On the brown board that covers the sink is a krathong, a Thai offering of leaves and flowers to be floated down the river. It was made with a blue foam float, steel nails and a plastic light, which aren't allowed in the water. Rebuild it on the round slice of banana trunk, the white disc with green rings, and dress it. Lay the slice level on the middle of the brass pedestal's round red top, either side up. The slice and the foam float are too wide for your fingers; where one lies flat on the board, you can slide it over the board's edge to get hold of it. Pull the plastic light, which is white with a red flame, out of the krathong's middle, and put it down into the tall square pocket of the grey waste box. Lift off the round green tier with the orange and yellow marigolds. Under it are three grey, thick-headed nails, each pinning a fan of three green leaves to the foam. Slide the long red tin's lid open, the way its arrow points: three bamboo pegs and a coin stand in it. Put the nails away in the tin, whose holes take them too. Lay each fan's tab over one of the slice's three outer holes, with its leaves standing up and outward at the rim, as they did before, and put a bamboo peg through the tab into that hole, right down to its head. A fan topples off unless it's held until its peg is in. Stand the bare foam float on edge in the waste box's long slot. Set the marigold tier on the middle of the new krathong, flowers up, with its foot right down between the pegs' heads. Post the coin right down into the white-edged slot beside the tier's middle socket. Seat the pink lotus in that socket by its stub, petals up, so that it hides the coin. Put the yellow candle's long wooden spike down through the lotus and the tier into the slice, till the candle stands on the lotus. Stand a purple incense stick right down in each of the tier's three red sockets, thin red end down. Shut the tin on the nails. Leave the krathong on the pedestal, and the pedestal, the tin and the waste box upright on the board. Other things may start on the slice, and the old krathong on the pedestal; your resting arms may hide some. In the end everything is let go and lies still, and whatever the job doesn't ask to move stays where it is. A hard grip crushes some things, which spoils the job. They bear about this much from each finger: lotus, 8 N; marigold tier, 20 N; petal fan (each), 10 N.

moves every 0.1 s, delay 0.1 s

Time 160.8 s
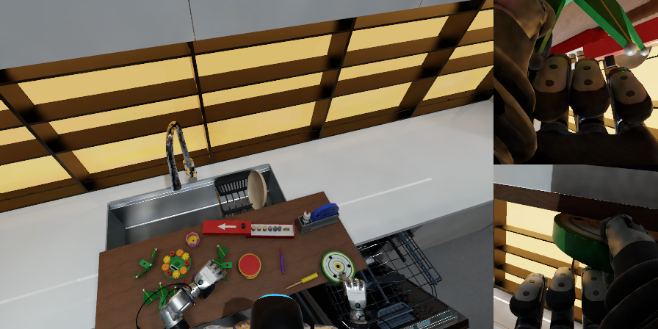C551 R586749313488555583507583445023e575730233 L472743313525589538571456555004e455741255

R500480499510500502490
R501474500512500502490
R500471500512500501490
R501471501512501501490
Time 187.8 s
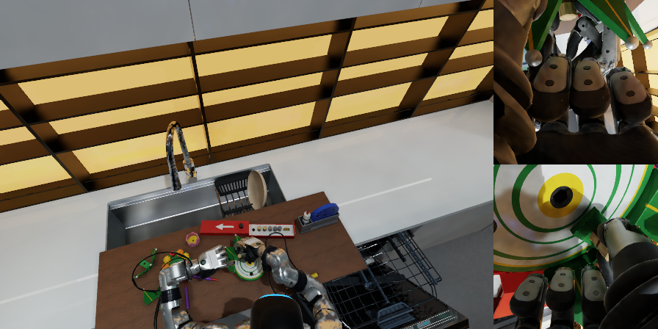C551 R489731327443575466552501415014e552728298 L479727318545586525585450519021e442727274

R500500500500500500514 L493490501
R500500500500500500511 L491486501
R500500500500500500506 L489483501
R500495501 L488483501
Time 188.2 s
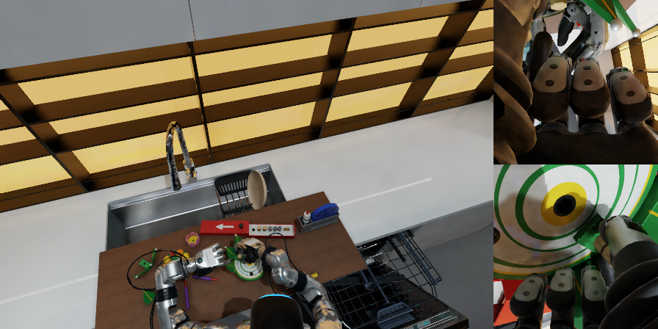C551 R489732327444575465552499415018e552729297 L477722319544586526585451519021e440723274

R500496501 L485487500497496497500
R499496501 L481491498495492496500
R499494501 L476496496492487494500
R500493501 L472497495492483494500
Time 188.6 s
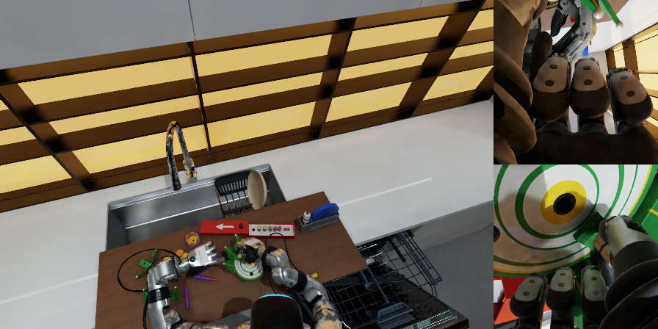C551 R489732327443575465552500415018e552728298 L471719318544586524583450526021e436719271

R500488501 L471499495492481493500
R500484500 L471498495492480494500
R500478500 L470497495492480494500
R500475500 L470498494492480494500
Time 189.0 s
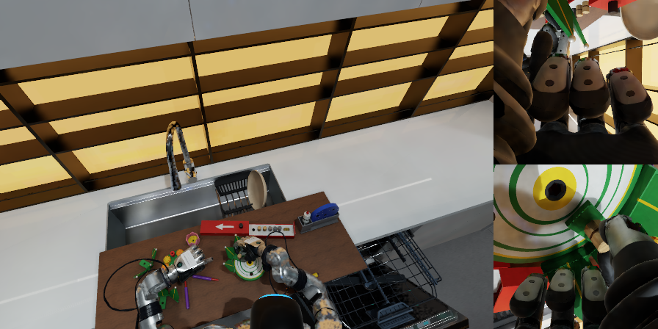C551 R489728327443575466552500415018e552726299 L461720316546586523570449550021e435718261

R502475504501501499500 L470498494493480494500
R504476507502502497500 L470499494492480494500
R509483515504503492500 L470500494492480494500
R514490523506504487500 L469500493491480494500
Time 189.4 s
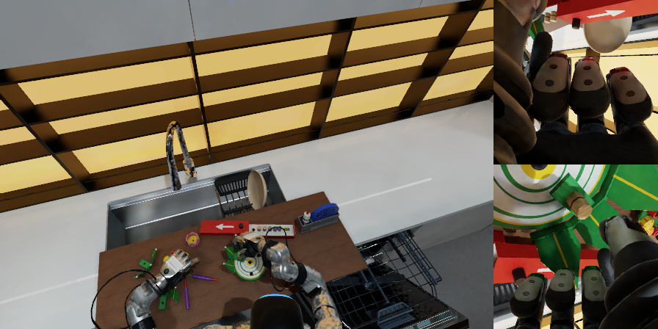C551 R489719328446577468552501415018e551719304 L451721313546585524551452571021e435717252

R517497529507504484505 L469501493491480494500
R518499530508504482505 L469501493491481494500
R518502531508503480507 L469501493491480494500
R518502531509503480506 L469502492490480494500
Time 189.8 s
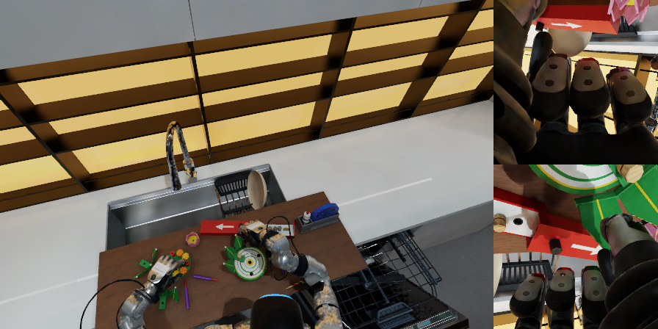C551 R495717338460589478549500413021e552711307 L441722311547585525530458586021e436716246

R519506531508504480505 L468503492490479494500
R519508531509504481500 L469502492490480495500e503498489
R518517531509504482500 L470502492491481495500
R517524529509504483500 L471503492491482495500
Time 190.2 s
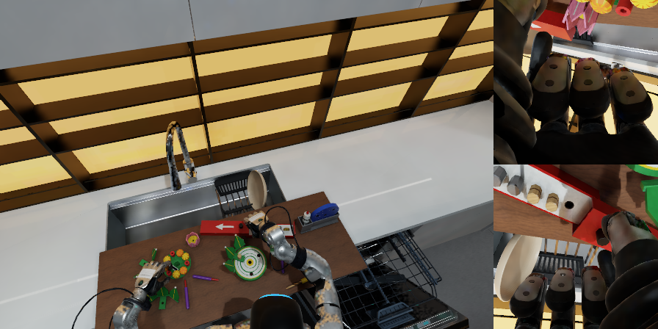C551 R501720348482598489546498411025e552706308 L431723309547584527505467594021e437715241

R513521522507503488500 L478504493492486497500
R512525519506502489500 L477504492492486497500
R511529519506502489500 L476503492491485497500
R510527517505502490500 L478503492492486497500
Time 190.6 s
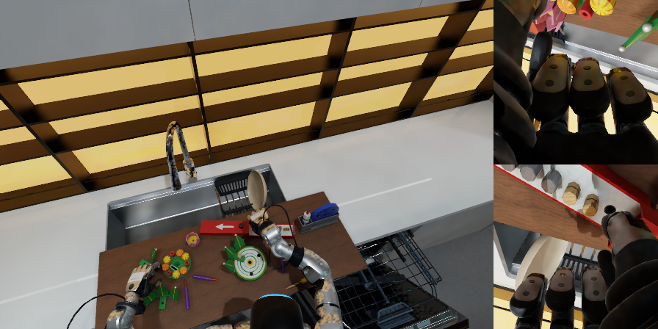C551 R505729355497600497543498410025e552707308 L424723307548583528487475596021e437714240

R508521514504502492500 L473500491491484496500
R507517512504502494500 L468497489491483495500
R505511508503501496500 L461493486490481492500
R504504505502501498500e500496501 L458489485491480491500
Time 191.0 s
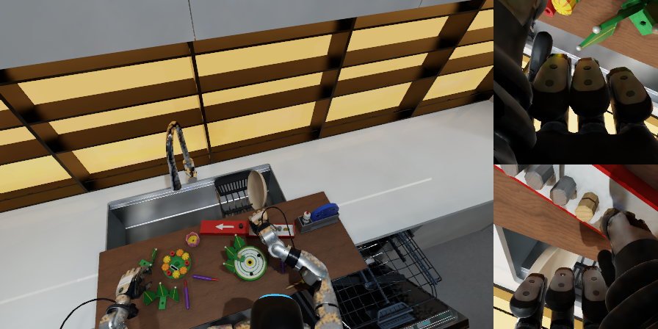C551 R508737359506600501542498409025e551710307 L415723305548583528469487594021e437710239

R502499502e501495501 L471492488494486494500
L478498488493487492500
R500497501 L480504488492487490500
R500497501 L484513488489486486500
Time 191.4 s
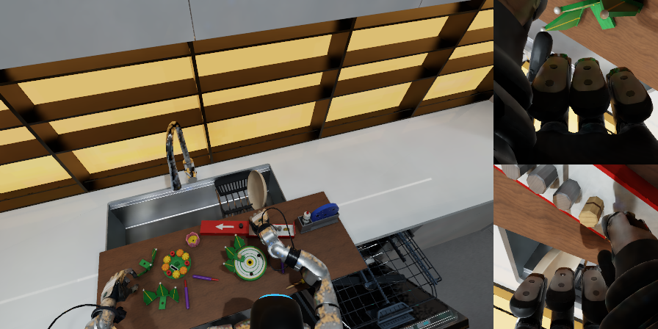C551 R508738360508600502542499409025e551710307 L406721302551581529453498588021e435706241

R500497501 L491521489488487484500
R500498501 L497527490487489483500
L498525492488491485500
L498520493490493489500
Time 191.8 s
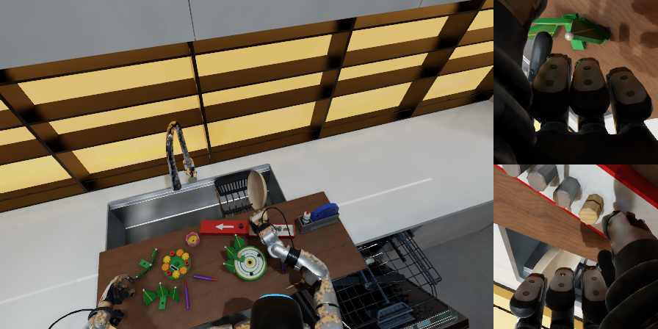C551 R508738360508600502542499409025e551710307 L404727299562573527443518580021e434705242

L498517493491494491500
L498515493493495492500
L498513494493495493500
L498511494494496494500
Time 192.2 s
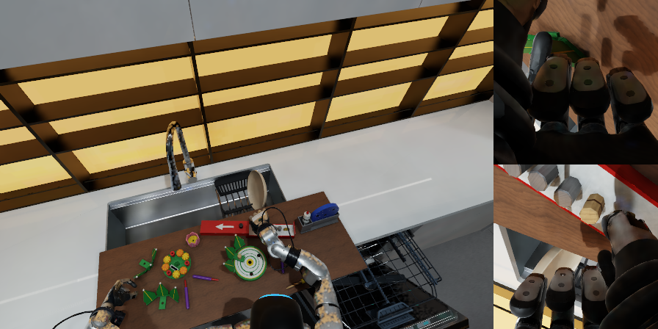C551 R508738360508600502541499409025e551710307 L404732298569568526441531575021e434705243

L499510494494496495500
L498510494495496496500
L498510494494497496500
L498508495495497497500
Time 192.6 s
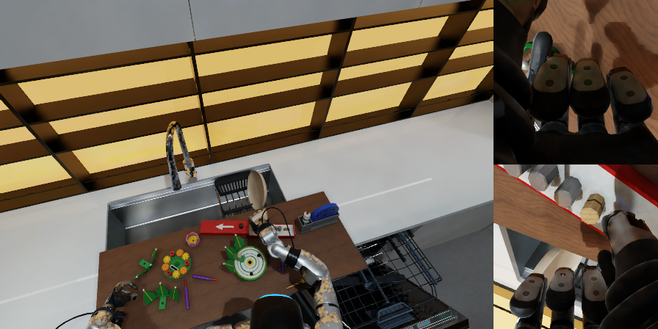C551 R508738360508600502541499409025e551710307 L404735298572564526441538571021e434705244

L498505495496498498500
L498503496497499499500
L498502496
L498502496
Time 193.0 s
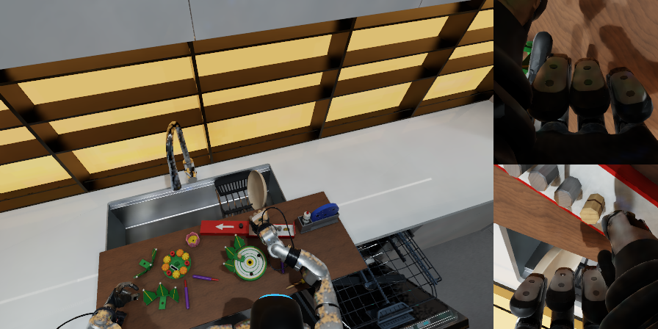C551 R508738360508600502541499409025e551710307 L404736297574563525441541569021e433706245

L498501496
L499500497
L499501497
hold
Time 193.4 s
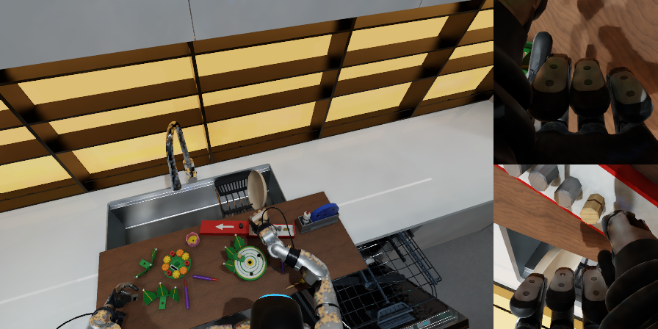C551 R508738360508600502541499409025e551710307 L404736297574563525441542569021e433705245

hold
hold
R500503501 L501501499
R500506502 L504503499
R499512503 L508507500
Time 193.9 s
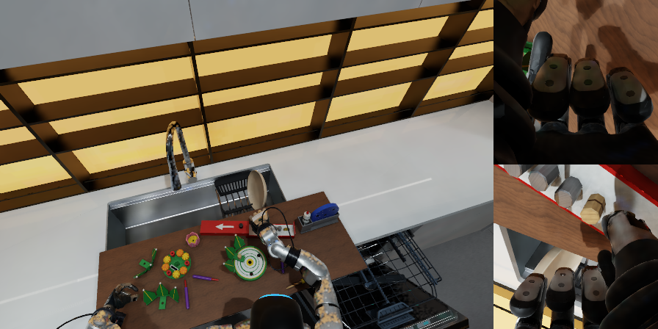C551 R508738360508600503541499409025e551710307 L404736297574563524441542569021e434705245

R499518501 L511509501
R500518500 L513510503
R501515499 L513510505
R501509500 L510508504
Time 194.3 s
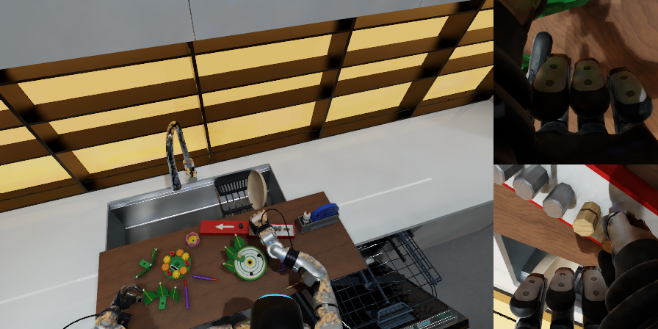C551 R508742361507600503541499409025e550712307 L408740297573563524441542569021e435707242

R500505500 L508507503
R500503500500500499495 L505505501
R500503499500500499495 L503503500
R500502499500500499492 L501502499
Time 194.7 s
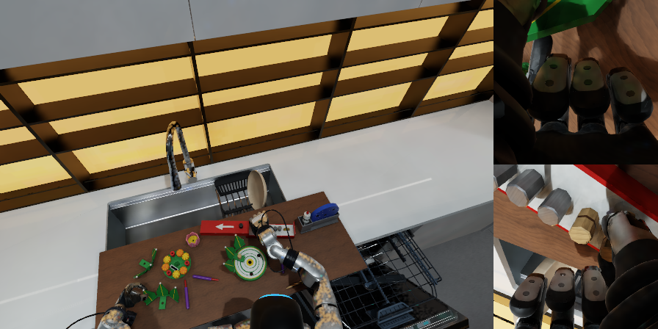C551 R508744361507600502541499409025e550712307 L410741298573564524441541569021e435708240

R500501499500500499492 L501502499
R500501499500500500492 L500502499
R501501500500500500494 L500502499
R500501500500499500495
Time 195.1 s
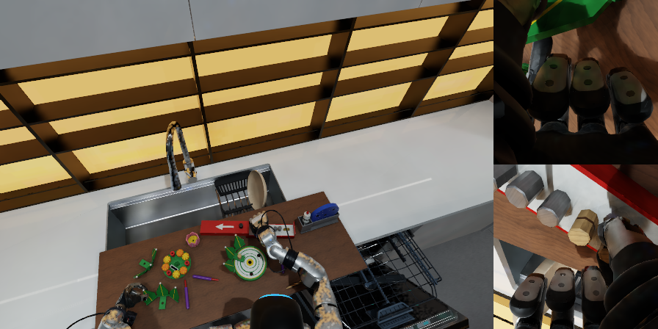C551 R508744361508600502541499409013e549712307 L410741298573564524441542569021e435708240

R500501500500500500495
R500501500500500500495
R501501500500500500506 L500500500500499500495
L500500500500499500495
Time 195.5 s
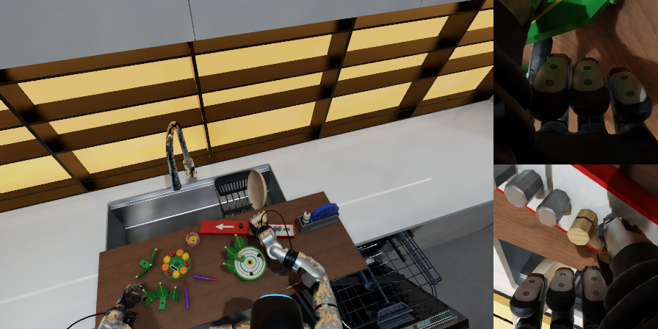C551 R508744361508600503541499409013e549713306 L410742298573564524441542569021e435708240

L501500500501500500492
L501499501501500500492
L500499501501500501494
L500498501500501501495
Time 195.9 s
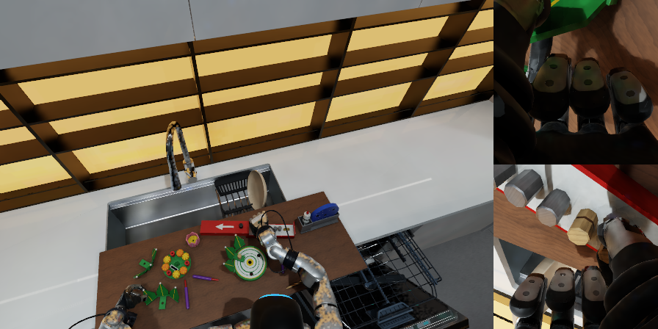C551 R508744361508600503541499409013e550713306 L410742298573563525440542568011e436708240

L500499500500500500495
hold
hold
hold
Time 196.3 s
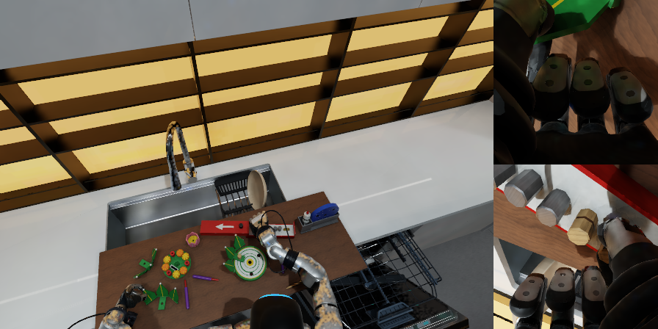C551 R508744361508600503541499409013e550712307 L410742298573564525440542568004e436708240

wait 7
R500498500
R500495500
R500490500 L500497500
R500486500 L500495500
R499485501 L500496500
R498481502 L501492502
R498479503 L501488502
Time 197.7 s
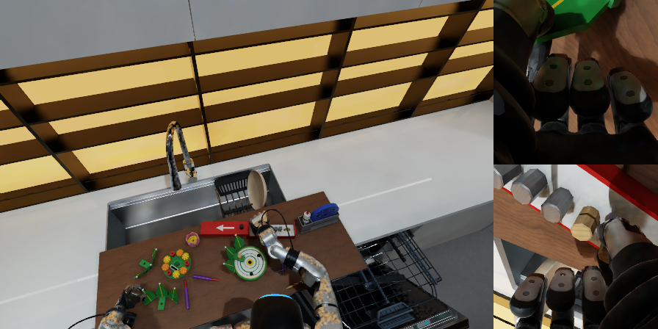C551 R509743360509600501541497409013e550711307 L410741297573563525440542568004e436708240

R497480503 L501488502
R497482502 L500489502
R496487501 L500493501
R496489502 L500496501
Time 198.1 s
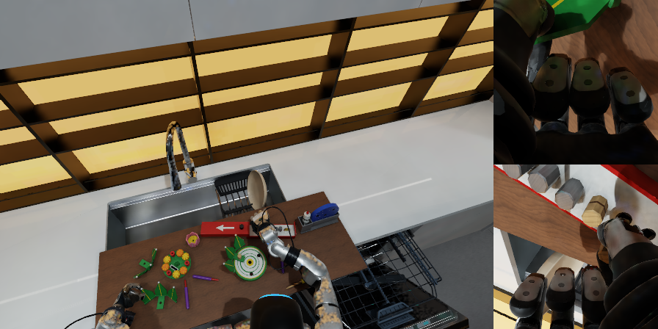C551 R509739360510600501540497409013e550709307 L410737298573563525440542568004e435706240

R495491502
R495491502
R496491502
R495491502
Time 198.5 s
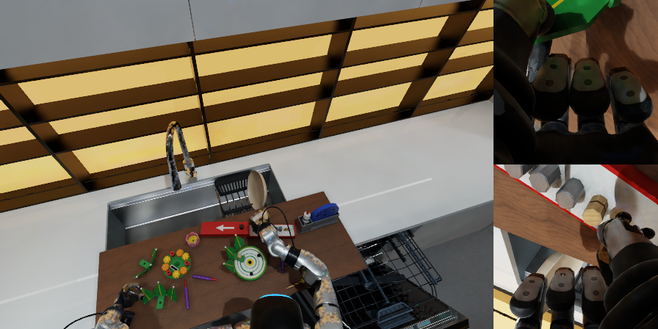C551 R509738360509600501541497409013e550709308 L410737298573563525440542568004e435706240

R496494502
R497496501
R499498500
hold
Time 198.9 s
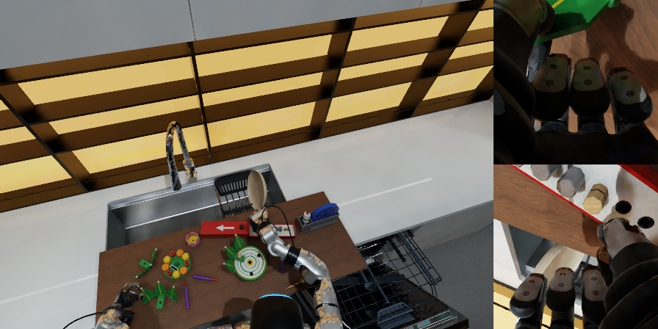C551 R508737361508600502541499409013e550708308 L410737298573563525440542568004e435706240

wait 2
R499492500 L505498505501503500500
R500485500 L510495509501506499500
R503476501 L518491517502511498500
R506473501 L525488523502514497500
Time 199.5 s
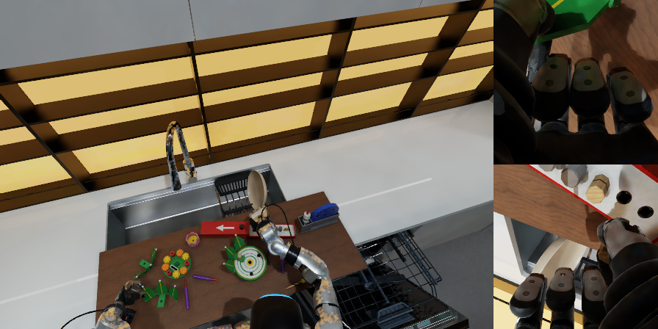C551 R508733361508600503541499409013e550706308 L412735300574563522443542571004e435705241

R505478501 L522492519502512497500
R513488503 L522492518502512496500
R521494506 L524491521502513496500
R524495507 L524489522502514497500
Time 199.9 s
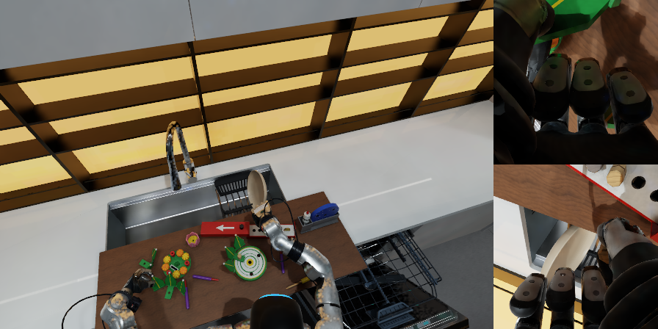C551 R511725362508600503541500409013e552702309 L420731307579560512457541581004e433704245

R525504507 L524490521502513496500
R529511508 L526489522502514496500
R528513508 L524490522502513496500
R520510506 L524491522501514496500
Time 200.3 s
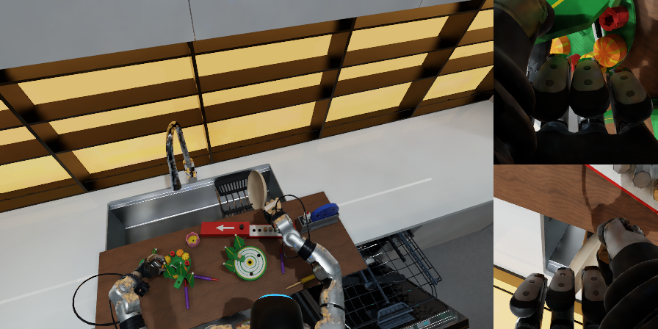C551 R521726365508600503540499409013e559703308 L429726316582558499474538589004e432701253

R515508504 L524491522501514495500
R513507503 L522492520501513496500
R509505502 L522494518500512496500
R505503501 L524493517499512496500
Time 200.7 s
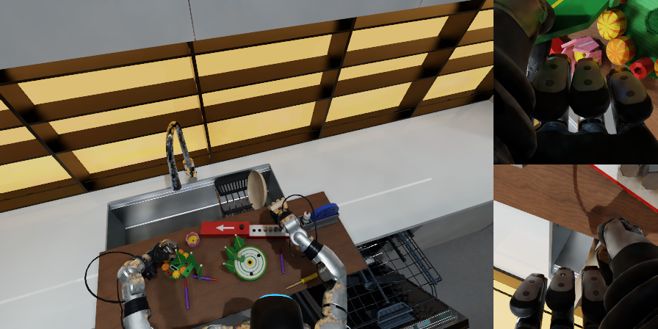C551 R526728366508600503542500409013e563704307 L439719325583555487492534594004e431698262

R504503501 L522495514498510497500
R503503501 L521495508496506499500
R503503501 L524490505495503500500
R503503500 L524485504497503500500
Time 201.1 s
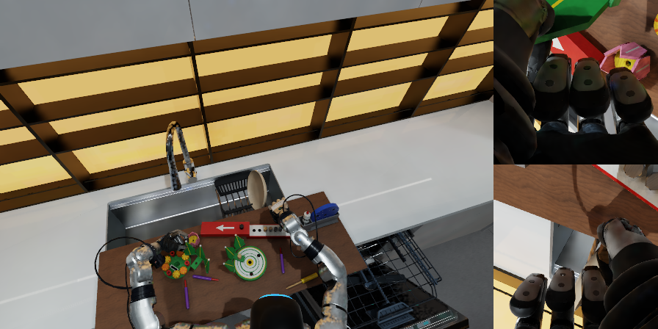C551 R527728367508600503542500409013e563704307 L447715330583551477505534594004e432698269

R502502500 L525480502
L527478500
L527477499
L530478501500501500500
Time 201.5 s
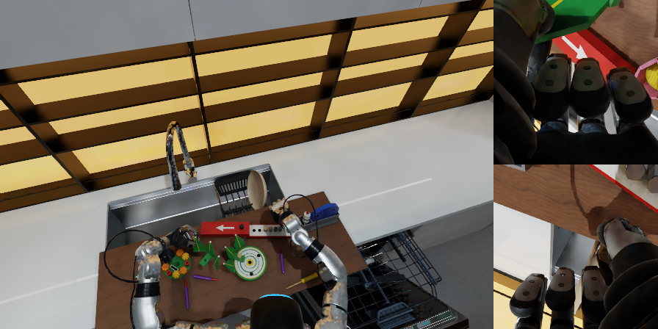C551 R527729367508600503541499409013e563704307 L457707330582551475507535593004e433695270

L532481502500501501500
L528487503
L528497506497502504500
L532502509497504505500
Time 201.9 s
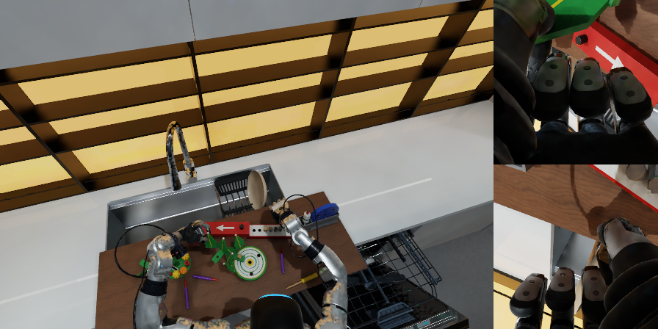C551 R527729367508600503541499409013e563704307 L468700330581552473510534594004e434693274

L529504509498504505500
L528509510497504506500
L532509513498505506500
L532508513499505507500
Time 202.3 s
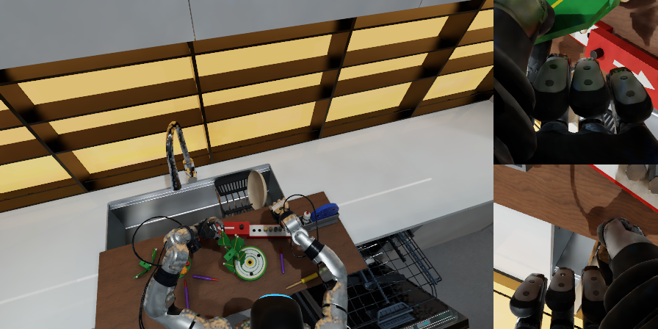C551 R527729367508600503541499409013e563704307 L480700333577554466516536592004e437694284

L531509513499505507500
L533508514500505507500
L532507513500505506500
L531507514500505507500
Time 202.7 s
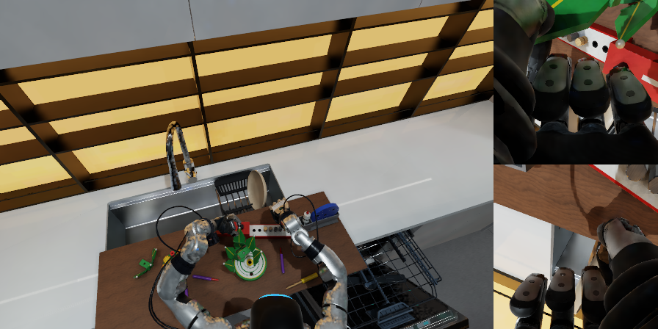C551 R527729367508600503541499409013e563704307 L493703336569558458522539589004e444694294

L533508515501506507500
L527507513501505506500
L520514511502503505500
L516518510502502504500
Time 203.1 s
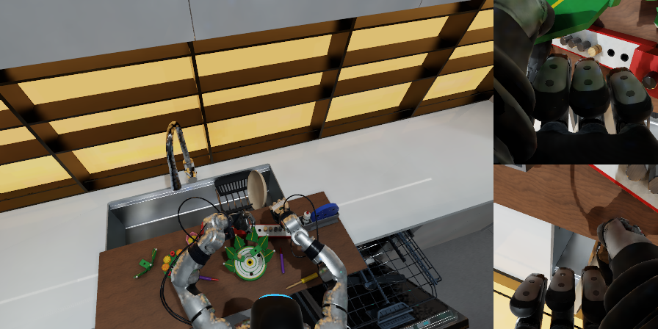C551 R527729367508600503541499409013e563704307 L503707340563561451526542587004e452694301

L513515507502502503500
L506513506503501503500
L503513504503500502500
L503512503503501502500
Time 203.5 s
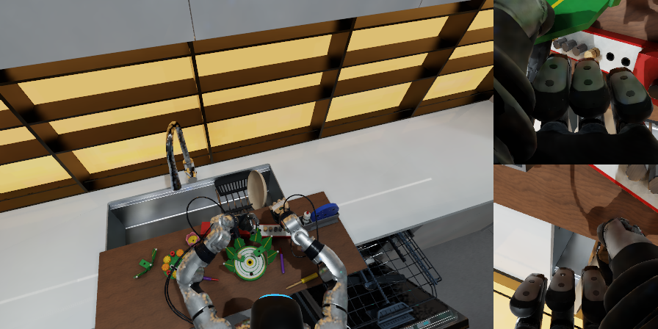C551 R527729367508600503541499409013e563704307 L506714341561562450526544586004e454697302

L504508501504502501500
L504504502504502501500
L504502502504501501500
L504500503504501501500
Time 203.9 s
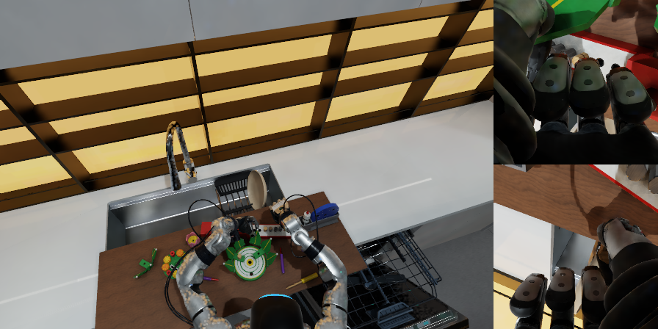C551 R527729367508600503541499409013e563704307 L506719341561562450526544586004e454700302

L504502502504501501500
L504503502504501501500
L504501502504501501500
L504497502504502500500
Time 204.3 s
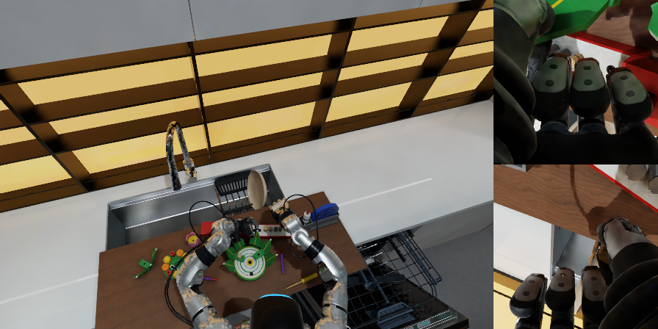C551 R527729367508600503541499409013e563704307 L506722341561562451525544586004e453702302

L504495502503502500500
L504495502503502501500
L503495502503501501500
L503495502503501501500
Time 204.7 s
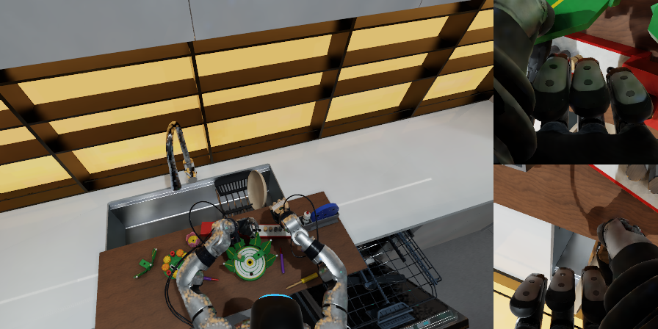C551 R527729367508600503541499409013e563704307 L506722341560562450526544586004e454702302

L503496502
L502497501
hold
hold
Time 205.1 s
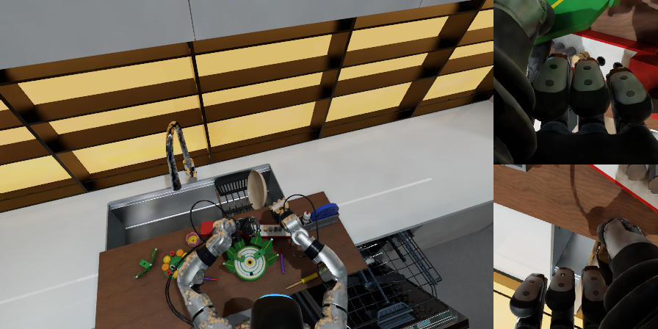C551 R527729367508600503541499409013e563704307 L507721342560564451527542587004e454702302

hold
R500495495 L500501501
R500490490500498501500 L500503501501500500500
R498480480500496502500 L500505501502500499500
R496473474500495503500 L500507501
